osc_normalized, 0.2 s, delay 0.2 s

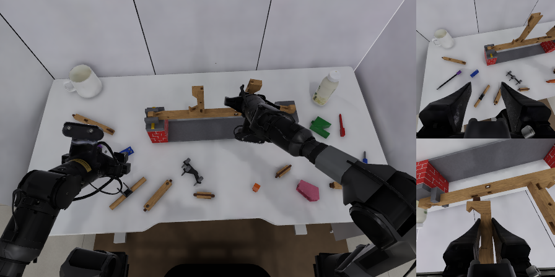R 430 -71 206, 74 7 -67, 6 98 17, 20. L 237 267 252, 61 -9 -79, -15 -99 0, 59. Camera -5 23 834, 44 2 -90, 1 -100 -2

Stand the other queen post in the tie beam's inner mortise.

[0.017, 0.002, -0.019, -0.053, -0.017, 0.041, 1.00, 0.000, 0.000, 0.000, 0.000, 0.000, 0.000, -0.21]
